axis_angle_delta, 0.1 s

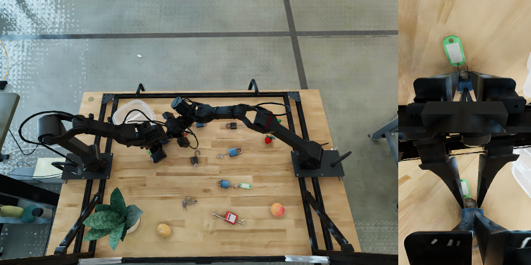R 126 169 25, -40 74 -54, 88 48 1, 0. L 107 200 14, 28 -29 -91, 88 47 12, 19. Camera -312 10 1037, 42 0 -91, -1 -100 -1

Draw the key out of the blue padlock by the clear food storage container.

right position: 0.0 0.0 -0.1; rotation: -0.98 0.18 -0.05 0.5
left position: -0.2 0.5 0.0; rotation: -0.31 0.95 0.08 0.4; gripper: 0.5
